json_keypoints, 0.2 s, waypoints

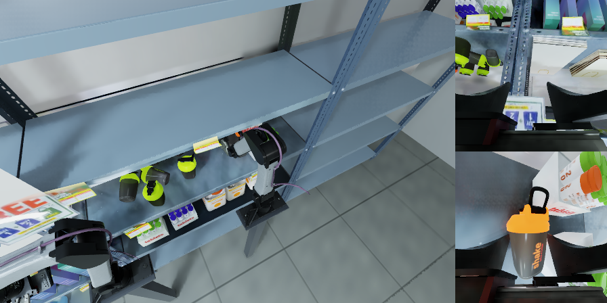R 372 -374 43, 72 -40 -56, -10 -86 49, 87. L 104 475 227, 46 -5 -89, -1 100 -6, 87. Camera -270 1 933, 55 -27 -79, -45 -89 0
{"right": {"points": [285.2, -325.2, 110.7, 377.1, -327.6, 16.9, 366.5, -419.8, 69.7]}, "left": {"points": [49.2, 480.9, 333.7, 103.9, 528.6, 224.2, 104.9, 421.8, 230.4]}}

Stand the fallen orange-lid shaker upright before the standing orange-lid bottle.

{"right": {"points": [284.7, -325.3, 111.0, 374.1, -348.9, 29.4, 368.8, -397.6, 57.1]}, "left": {"points": [49.2, 480.9, 333.8, 103.9, 528.6, 224.3, 104.9, 421.8, 230.5]}}
